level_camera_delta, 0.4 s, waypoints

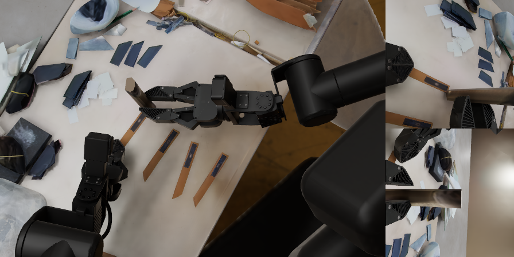R -94 1130 294, -96 26 9, 11 5 99, 24. L -163 1187 210, 10 76 64, 99 0 -15, 0. Camera 1205, 0 98 21, 100 0 0

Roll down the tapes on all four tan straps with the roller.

R507485504500500494476 L500500500500500500500
